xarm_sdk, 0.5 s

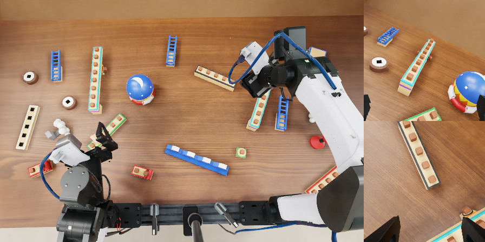R 387 -184 165, 41 23 -88, 64 -76 10, 56. L 226 285 168, 94 24 -23, 31 -90 32, 92. Camera 61 29 780, 30 -1 -95, -2 -100 0
right.set_servo_cartesian([387.5, -183.8, 165.5, 173.6, -27.5, 42.7])
right.set_gripper_position(519)
left.set_servo_cartesian([226.0, 285.5, 167.9, 126.5, -66.8, 70.0])
left.set_gripper_position(850)

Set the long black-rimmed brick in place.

right.set_servo_cartesian([441.6, -145.7, 112.7, 176.6, -22.4, 56.5])
right.set_gripper_position(509)
